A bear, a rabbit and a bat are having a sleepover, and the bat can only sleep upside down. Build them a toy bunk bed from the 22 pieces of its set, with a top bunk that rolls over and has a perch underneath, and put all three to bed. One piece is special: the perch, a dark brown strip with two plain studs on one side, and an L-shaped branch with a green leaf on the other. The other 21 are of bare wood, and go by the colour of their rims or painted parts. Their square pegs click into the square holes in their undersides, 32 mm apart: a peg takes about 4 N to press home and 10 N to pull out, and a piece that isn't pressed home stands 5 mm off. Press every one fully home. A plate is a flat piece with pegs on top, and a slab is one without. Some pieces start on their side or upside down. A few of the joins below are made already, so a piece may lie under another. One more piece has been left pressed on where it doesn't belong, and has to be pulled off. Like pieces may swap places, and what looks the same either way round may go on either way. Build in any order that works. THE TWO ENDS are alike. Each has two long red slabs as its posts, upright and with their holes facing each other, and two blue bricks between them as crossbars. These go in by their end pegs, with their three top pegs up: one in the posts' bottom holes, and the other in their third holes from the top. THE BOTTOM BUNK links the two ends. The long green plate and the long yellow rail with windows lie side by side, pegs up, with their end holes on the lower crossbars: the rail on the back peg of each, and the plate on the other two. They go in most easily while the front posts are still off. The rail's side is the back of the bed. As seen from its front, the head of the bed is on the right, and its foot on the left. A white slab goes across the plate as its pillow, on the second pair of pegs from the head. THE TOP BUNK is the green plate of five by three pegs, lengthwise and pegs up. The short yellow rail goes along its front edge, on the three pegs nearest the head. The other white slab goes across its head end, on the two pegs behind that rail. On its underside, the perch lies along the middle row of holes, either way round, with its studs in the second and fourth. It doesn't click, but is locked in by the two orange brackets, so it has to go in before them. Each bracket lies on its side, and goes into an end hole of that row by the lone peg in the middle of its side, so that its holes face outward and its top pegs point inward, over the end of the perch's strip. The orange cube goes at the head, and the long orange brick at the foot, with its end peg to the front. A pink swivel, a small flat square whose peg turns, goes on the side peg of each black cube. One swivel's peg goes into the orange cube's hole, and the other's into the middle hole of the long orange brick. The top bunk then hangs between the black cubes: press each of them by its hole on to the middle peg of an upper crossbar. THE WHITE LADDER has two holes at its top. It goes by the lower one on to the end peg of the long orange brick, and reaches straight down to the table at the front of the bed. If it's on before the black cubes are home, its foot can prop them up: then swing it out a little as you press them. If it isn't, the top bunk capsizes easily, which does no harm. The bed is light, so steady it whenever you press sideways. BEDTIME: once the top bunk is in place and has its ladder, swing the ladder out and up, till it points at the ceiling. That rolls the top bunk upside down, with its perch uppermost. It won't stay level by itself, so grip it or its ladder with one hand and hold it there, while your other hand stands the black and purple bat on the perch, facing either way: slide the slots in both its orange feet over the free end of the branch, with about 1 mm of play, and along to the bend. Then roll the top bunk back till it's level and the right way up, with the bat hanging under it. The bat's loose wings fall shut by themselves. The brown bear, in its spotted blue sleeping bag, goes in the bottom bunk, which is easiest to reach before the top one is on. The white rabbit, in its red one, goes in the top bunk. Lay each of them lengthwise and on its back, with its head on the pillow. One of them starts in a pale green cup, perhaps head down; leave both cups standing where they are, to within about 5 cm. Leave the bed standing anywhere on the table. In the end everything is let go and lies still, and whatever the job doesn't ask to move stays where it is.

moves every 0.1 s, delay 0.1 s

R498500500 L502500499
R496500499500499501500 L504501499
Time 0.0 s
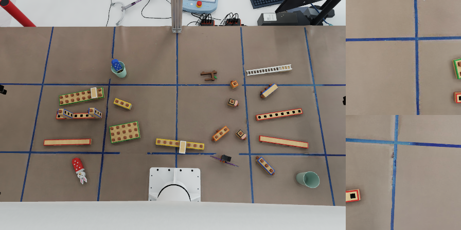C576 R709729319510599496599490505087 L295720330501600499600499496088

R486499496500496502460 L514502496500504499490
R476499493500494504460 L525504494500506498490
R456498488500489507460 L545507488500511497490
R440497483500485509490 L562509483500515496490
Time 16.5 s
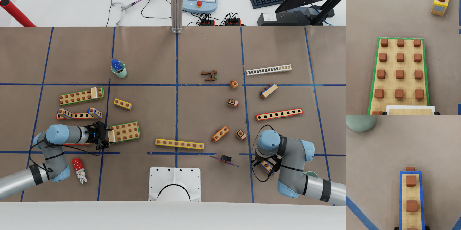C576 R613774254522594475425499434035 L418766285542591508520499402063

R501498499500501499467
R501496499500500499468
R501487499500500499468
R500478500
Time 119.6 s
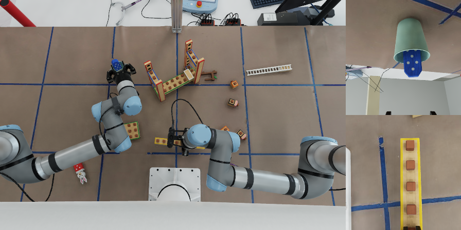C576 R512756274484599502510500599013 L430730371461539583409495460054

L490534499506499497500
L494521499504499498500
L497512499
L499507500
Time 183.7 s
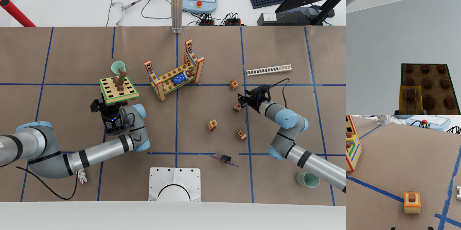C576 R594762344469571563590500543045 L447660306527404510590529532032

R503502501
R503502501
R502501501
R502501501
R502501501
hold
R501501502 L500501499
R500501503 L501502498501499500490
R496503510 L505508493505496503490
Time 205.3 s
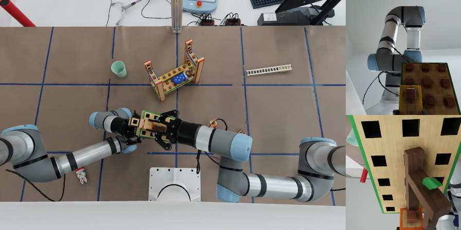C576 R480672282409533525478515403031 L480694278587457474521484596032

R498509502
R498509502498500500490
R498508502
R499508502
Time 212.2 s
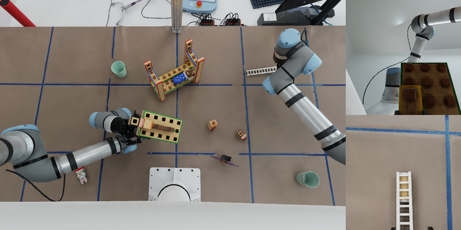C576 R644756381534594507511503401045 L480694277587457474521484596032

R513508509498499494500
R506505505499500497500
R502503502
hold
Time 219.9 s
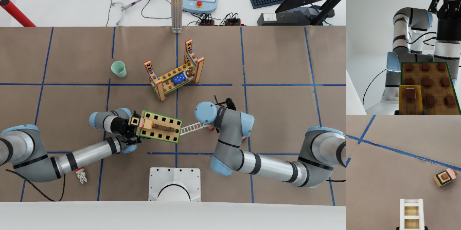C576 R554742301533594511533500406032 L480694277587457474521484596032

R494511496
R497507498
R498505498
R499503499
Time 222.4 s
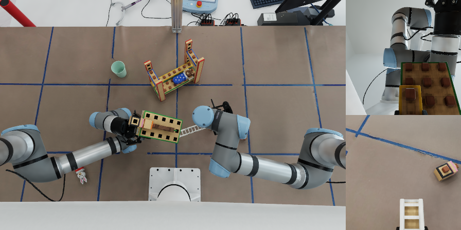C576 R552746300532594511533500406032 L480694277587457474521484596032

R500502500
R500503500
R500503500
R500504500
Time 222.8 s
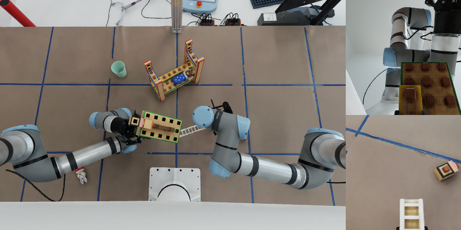C576 R552747300532594511533500406032 L480694277587457474521484596032

R500504500
R500503500
R500503500
R500502500
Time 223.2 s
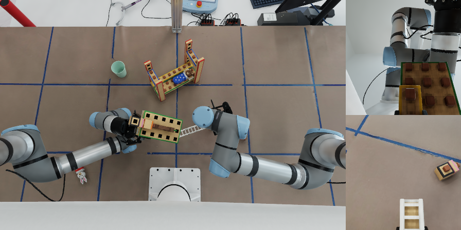C576 R552748300532594511533500406032 L480694277587457474521484596032

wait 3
R500501500
R500502500
R500503500
R501505500
R501506500
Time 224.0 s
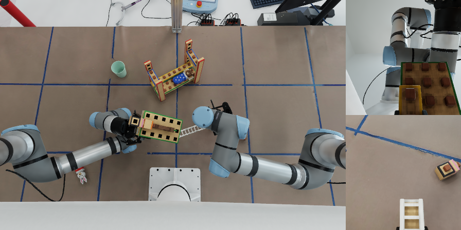C576 R552748300532594511533500406032 L480694277587457474521484596032

R501507499
R501506499
R501505499
R501504499
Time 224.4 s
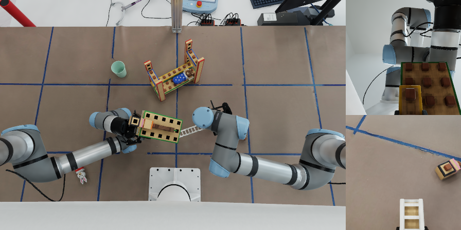C576 R553750300532594512533500406032 L480694277587457474521484596032

R500503499
R501503499
R501503499
R501503499
R501503499
R501503499
R501503499
R501503499
R501503499
R501502499
R501502499
R501503499
R501502499 L500499500500500499490
R501501500 L500499501500499498490
R500501500 L499495504501494495490
R500500500 L498493508501490492490
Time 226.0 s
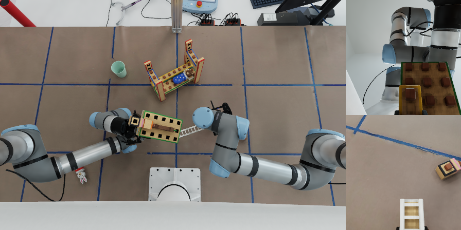C576 R553750300531594512533501406032 L480694278586457474521484596032

R500499500 L496486515503481487490
R500498500 L494481521504473482490
R500492500 L491474528505463479490
R500487500 L489469534506456476490
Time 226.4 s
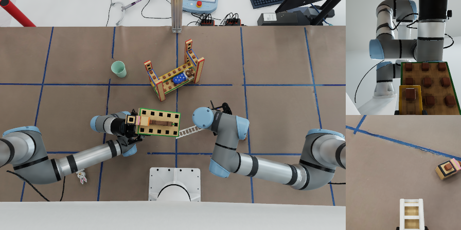C576 R553750300532594512533501406032 L479690281585449485506480598032

R500476501501501501490 L487466538506450477490
R499466502 L486465540505447478490
R493455506505506508490 L486467539503447482490
R488447511509510514490 L487468537501449484490
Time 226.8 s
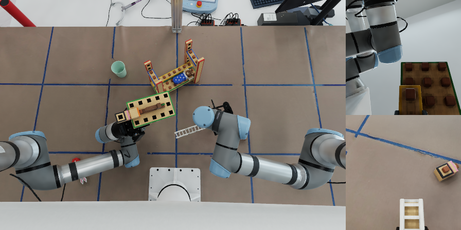C576 R553745300531594512533501405032 L477682290573433513464478591032

R478440514513515523490 L489474530499456488490
R470435515517518531490 L491480524498463491490
R462433513518518537490 L494487516498474494490
R457430511519518542490 L496491511498483496490
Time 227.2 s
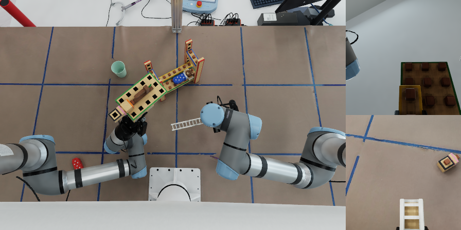C576 R548732303517597519521515403032 L474675298555425538430484570032

R454428510518517545490 L498495506499490498490
R453426509518515547490 L500497503499495499490
R454425510516515548490
R456423512515515548490
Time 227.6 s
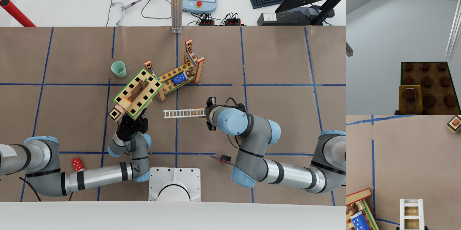C576 R537716306486593534498534406032 L473674300548425544422486562032

R459421516513516549490
R462420519511516549490
R464419522508517550490
R466418524506517550490
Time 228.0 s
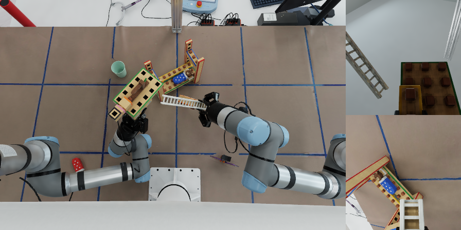C576 R527698309457576548471539413032 L473674300548425545422487561032

R465418522504515549490
R464419520502514547490
R463425512500510543490
R461429505499507538490
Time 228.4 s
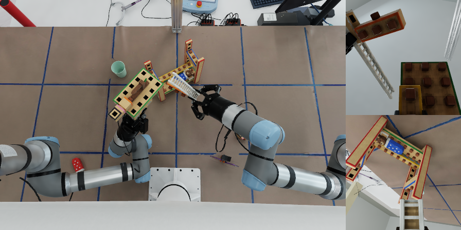C576 R518679315438552558446526420032 L474674300548425545422487561032

R461439497498504533490
R461446491498502528490
R463455486498501523490
R464461483498500519490
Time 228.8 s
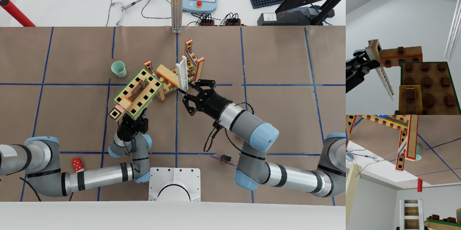C576 R508664315428533561438508422032 L474674300548425545422487561032

R466472484498499515490
R469482485498499512490
R475493491499499508490
R480501496499499505490
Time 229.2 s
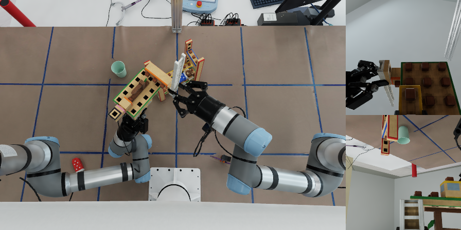C576 R500657311424524560438498422032 L474674300548425545422487561032

R486505500
R490506501
R494504501
R496502501
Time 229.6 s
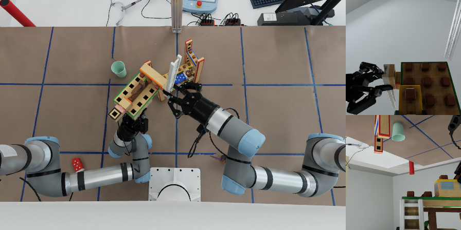C576 R496658311423522560438496422032 L474674300548425545422487561032

R498500500
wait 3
R499499500
R498499501
R497500502
R496502504
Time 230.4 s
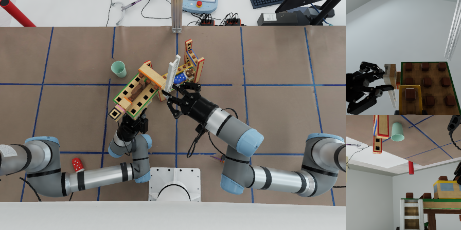C576 R496658311423522559438496421032 L473674300548425545422487561032

R496502505499501500490
R495503506
R496502506
R496502505
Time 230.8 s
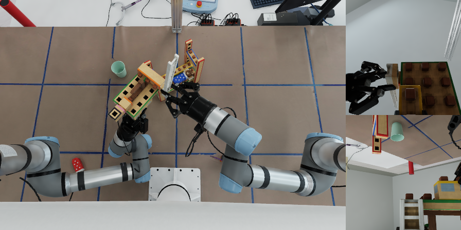C576 R495659312423522560438495422032 L473674300548425545422487561032

R498502504
R499501503
hold
hold
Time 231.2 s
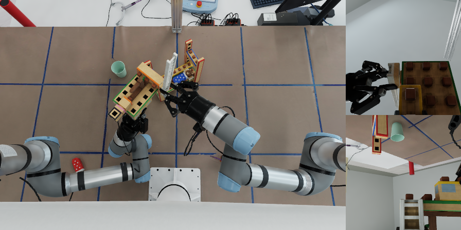C576 R494659313423522560438495422032 L473674300548425545422487561032

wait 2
R500501501
R499501502499500500490
R499502502
R499502502
R499502503
R499502502
R499502502
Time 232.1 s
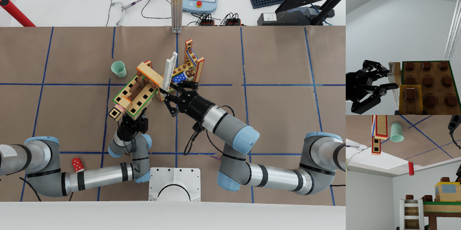C576 R494660313423523559438494422032 L473674300548425545422487561032

R500502501
hold
R500502501
R500503501
R500504501
R500505501
R500505501
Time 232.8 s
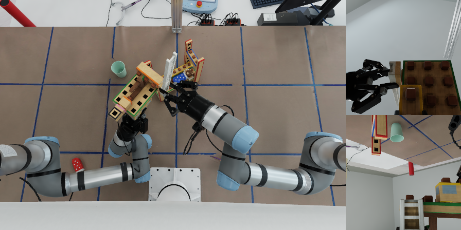C576 R493660313423523559438494422032 L473674300548425545422487561032

R500504501
R500503500
R500503500
R500502500
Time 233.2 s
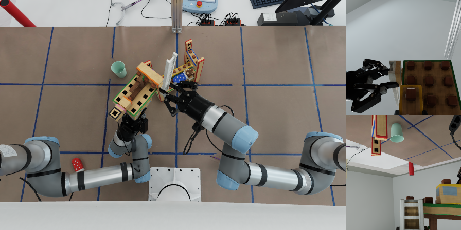C576 R493661313423523559438494422032 L473674300548425545422487561032

R500502500
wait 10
R501502500
R502502501
R504502503
R505502504
R505502506
R505501506
R504501505
R503501504
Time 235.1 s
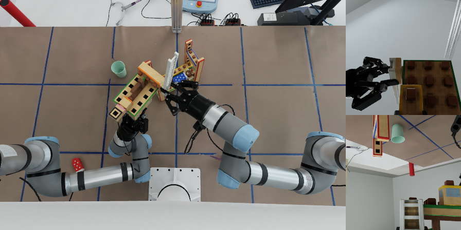C576 R494661314423523559438494422032 L474674300548425545422487561032

R502501503
R502500502
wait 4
R501500501499500500490
hold
R500499501498499500490
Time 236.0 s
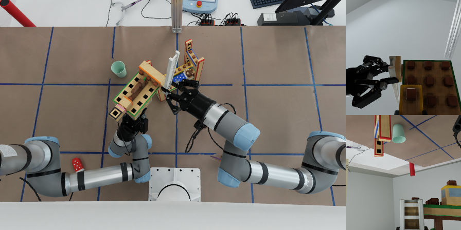C576 R495662315423523559438494422032 L473674300548425545422487561032

R499499501497498500490
R499499502497497500490
R499498502496497500490
R498498502496496500490
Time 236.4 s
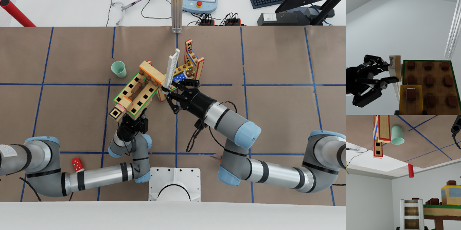C576 R495662315422524558439492421032 L473674300548425545422487561032

R498498501497497500490
R497499501497498500490
R497500500
R497500500
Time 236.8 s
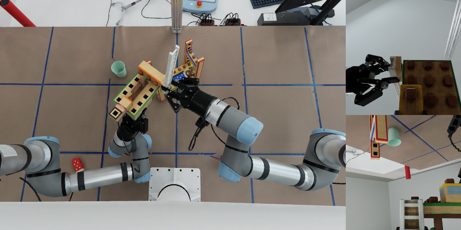C576 R495661316421526555441490420032 L473674300548425545422487561032

R497500500
R498500500
hold
hold
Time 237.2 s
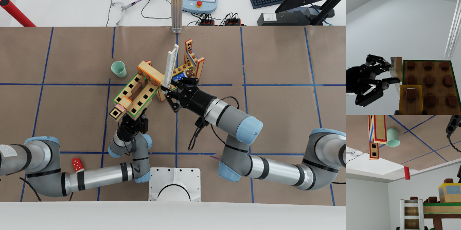C576 R494661316421527555441489420032 L473674300548425545422487561032

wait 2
R499501500
R498501499501499500490
R498501499
R498500498
R498500498
R498500498
R497500497
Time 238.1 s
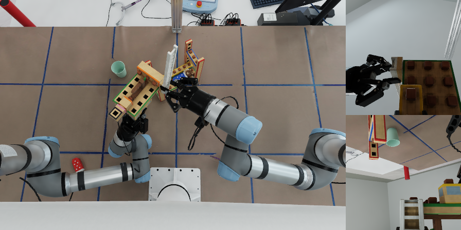C576 R494661316420526554442490420032 L473674300548425545422487561032

R498500497
R498500498
R499500498
hold
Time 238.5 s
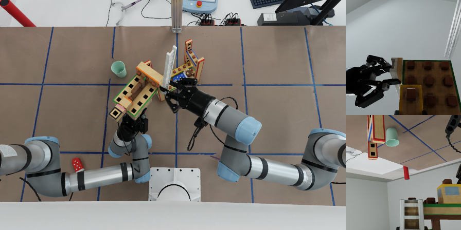C576 R493661315420526554442490419032 L473674300548425545422487561032

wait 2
R500500500
R500500500
R499501500
R499501499
R499502499
R499503499
R499503500
R499503500
R500503500
R500502500
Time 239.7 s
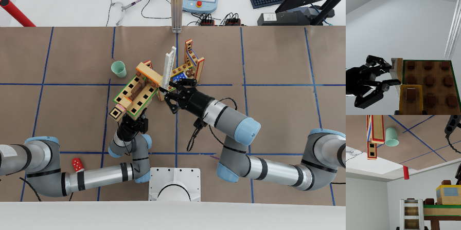C576 R493662315420526554442490419032 L473674300548425545422487561032

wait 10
R500500500
R500501500
R500502500
R500503500
R500503500500500501490
